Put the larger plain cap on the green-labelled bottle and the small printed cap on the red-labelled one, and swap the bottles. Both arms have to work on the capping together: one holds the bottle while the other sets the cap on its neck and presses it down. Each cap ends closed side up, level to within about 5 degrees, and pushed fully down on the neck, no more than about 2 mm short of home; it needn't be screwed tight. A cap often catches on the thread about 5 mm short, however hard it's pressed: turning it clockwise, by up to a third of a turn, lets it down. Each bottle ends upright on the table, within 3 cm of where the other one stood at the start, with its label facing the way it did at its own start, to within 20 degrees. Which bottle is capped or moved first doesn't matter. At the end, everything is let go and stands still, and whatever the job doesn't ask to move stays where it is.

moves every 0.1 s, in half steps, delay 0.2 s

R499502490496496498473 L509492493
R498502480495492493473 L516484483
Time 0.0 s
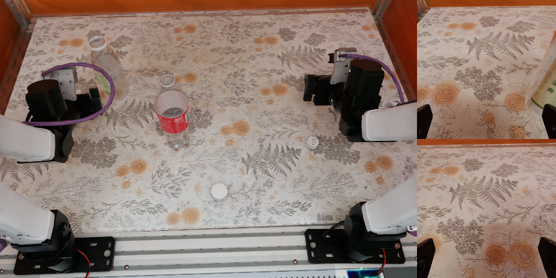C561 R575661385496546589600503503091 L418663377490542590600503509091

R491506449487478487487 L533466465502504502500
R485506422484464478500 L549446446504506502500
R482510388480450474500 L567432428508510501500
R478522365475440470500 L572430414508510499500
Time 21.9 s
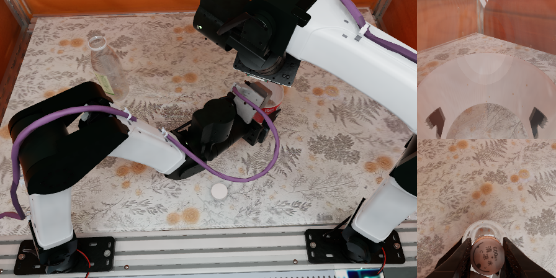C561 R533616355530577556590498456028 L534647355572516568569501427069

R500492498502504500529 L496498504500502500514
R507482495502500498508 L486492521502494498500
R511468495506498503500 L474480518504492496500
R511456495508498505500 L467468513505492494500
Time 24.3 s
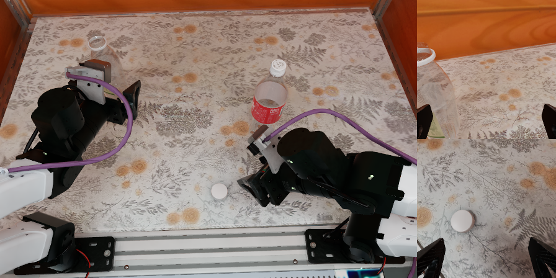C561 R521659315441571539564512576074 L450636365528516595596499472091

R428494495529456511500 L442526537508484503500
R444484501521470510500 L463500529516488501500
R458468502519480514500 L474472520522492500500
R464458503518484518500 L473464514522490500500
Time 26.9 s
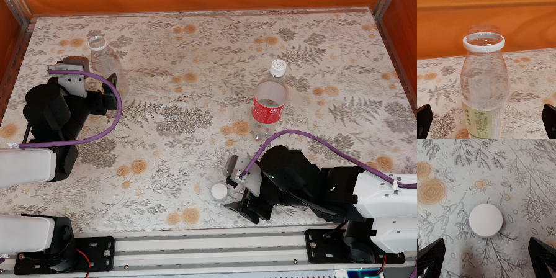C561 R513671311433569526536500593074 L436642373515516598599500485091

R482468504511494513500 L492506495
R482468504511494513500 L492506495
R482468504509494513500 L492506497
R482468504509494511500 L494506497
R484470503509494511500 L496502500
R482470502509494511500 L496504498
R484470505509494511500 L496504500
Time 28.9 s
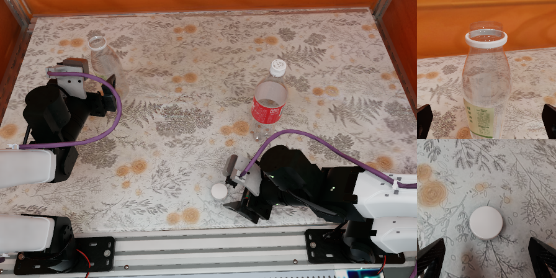C561 R512670311432568526536499593074 L436643373514516598599500486091

R471490509502496500500 L504518524
R463502513500494496500 L506522539
R458512516499494492500 L509524555
R458518516497494490500 L512514571510500499500
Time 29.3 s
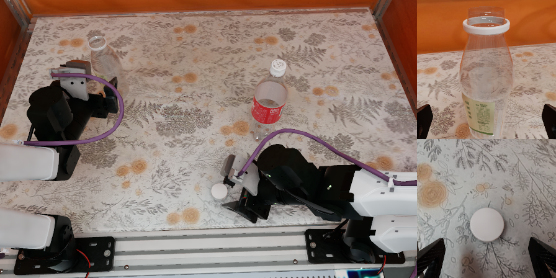C561 R510672312434571525535500594074 L436650374514521597599500486091

R464516515499496492500 L511508575516500499500
R469512511499496494500 L510506571516500497500
R477506508 L509504557516500499500
R481502506502496500500 L508502549516500499500
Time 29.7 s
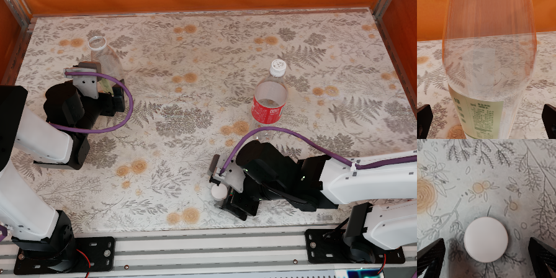C561 R507677314441578521534501594074 L437659383514523596599500486091

R486496505 L507494537514500499500
R490494501 L507490529512500499500
R492494501 L506482521510500499500
R492496499 L507482517510500499500
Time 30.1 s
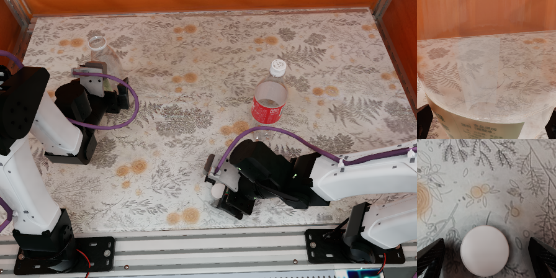C561 R506678314441578521534501594074 L437663388514521597599500485091

R492494499 L505484514508500499500
R492494501 L505488512
R492494501 L505488512
R492494499 L505490512
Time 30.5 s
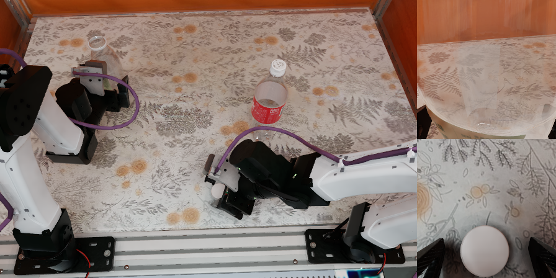C561 R506678314441578521534501594074 L437662389514518597599500486091

R492494501 L505492512
R492494501 L505492512
R492494501 L505492511
R492494499 L505492511
R492494499 L505492509
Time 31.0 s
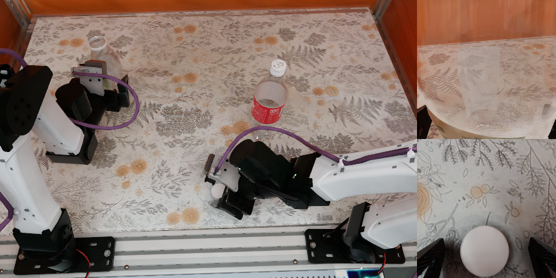C561 R506678314441578521534501594074 L437662389514517597599500486091

R492494501 L505494509
R492496499 L505494509
R492494499 L505496509
R494494499 L505496509
R494494499 L505496507
R494494499 L505494507
R494496499 L505494507
R494494499 L505494507
R494496499 L505494507
R494496499 L505494507
R494496499 L503496506
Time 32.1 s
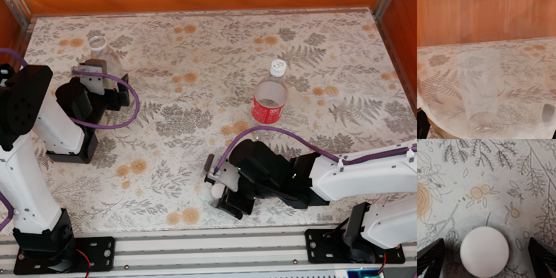C561 R505678314441578521534501594074 L437661389514517598599501486091

R494494499 L502498504
R494494499
R494496499
R494496499
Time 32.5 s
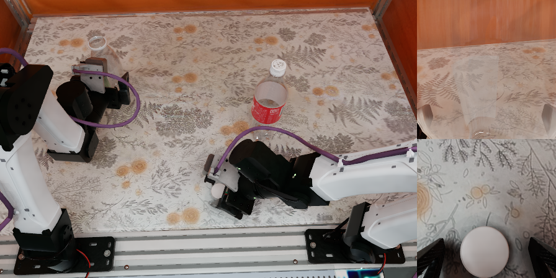C561 R505678314441578521534500594074 L438660390514516598599501485091

R496498500500498500491 L500504498498500500491
R498500498500500500491 L501506494498500500491
R500500498500500500482 L501506494498500500482
R500500498500500500482 L501506494498500500482
R500500500500500500482 L501506494498500500482
R500500500500500500482 L501506494498500500482
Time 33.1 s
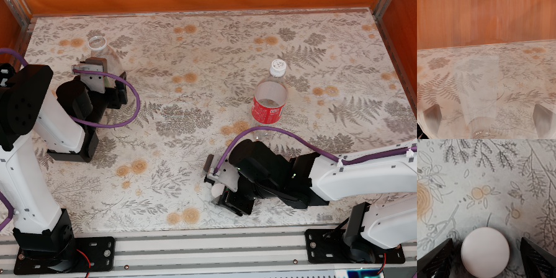C561 R505678314441578521533500594050 L438660390514516598599501486067

R500498500500500500482 L501506494498500500482
R500498500500500500482 L501504494498500500491
R500488500500500500482 L499494494498500500491
R500478500500500500491 L498482496498500500491
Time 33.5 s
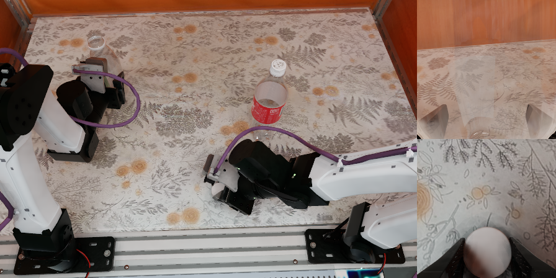C561 R505678314441578521533500594038 L438660390514516598599501486064

R502444500500500498491 L511456485
R506414501500500498491 L524430474
R519392512501492486490 L557424449500496500490
R534394519503486470490 L577444429496492500490
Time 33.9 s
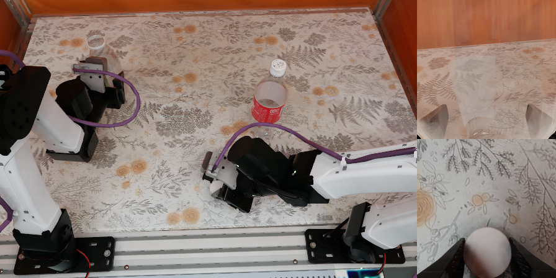C561 R503671315439576522533500594038 L440656388515516598599501485064

R546412528503472450490 L591486408490490501490
R555428531504460436490 L585508403488484501490
R547448534500448432490 L577516403490482501490
R543462532496440431490 L571514404492480499490
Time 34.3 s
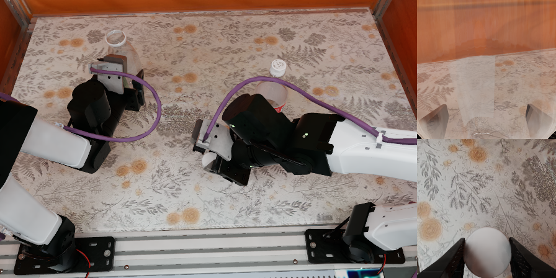C561 R500649323441578523527491596038 L457647377519513597598502481064

R537466536487440443490 L562516411496482500490
R533462537480442454490 L558522417498482498490
R528458541470450473490 L540538437498482498490
R524460540461458486490 L526552456500484500490
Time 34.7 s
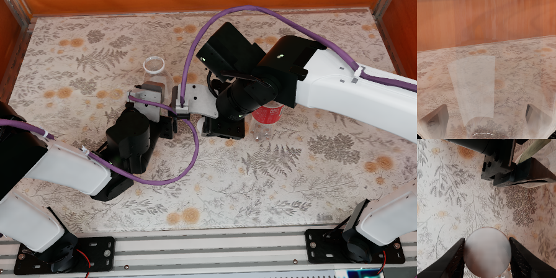C561 R499636336457589516501483599038 L476649360521516596598502479064

R511466533457458504490 L503546484502484496490
R494470526454456516490 L496534498505486490490
R479482506458454524490 L493518505507488487490
R469490491463454529490 L493518505505492490490
